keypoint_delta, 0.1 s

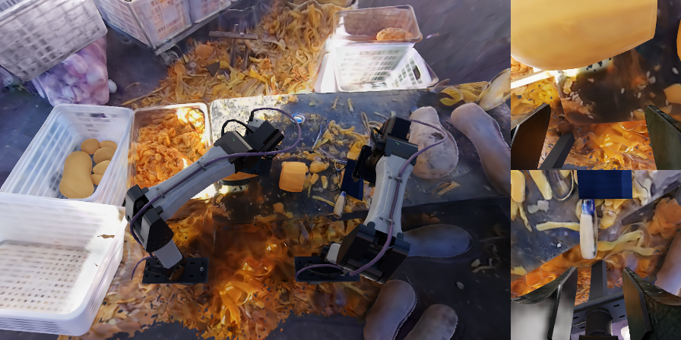R 341 749 385, 14 93 33, 92 1 -40, 41. L -29 728 428, -3 80 59, 97 16 -16, 87. Camera 1193, 0 87 49, 100 0 0

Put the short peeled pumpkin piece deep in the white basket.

R501501500503499497495499501 L541508504497491516497490508
